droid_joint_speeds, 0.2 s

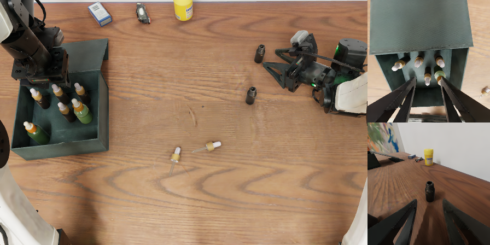R joints -7 137 67 44 -56 -21, 519 -175 41, 61 75 -25, 78 -63 -2, 49. L joints 13 114 93 -64 1 8, 387 335 116, 8 0 -100, 8 -100 1, 47. Camera 6 -4 711, 44 7 -90, 5 -100 -5

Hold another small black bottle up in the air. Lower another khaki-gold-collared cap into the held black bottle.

[0.00, 0.00, 0.00, 0.00, 0.00, 0.00, 0.45, -0.61, -0.17, -0.18, -0.15, -0.09, 0.18, 0.48]
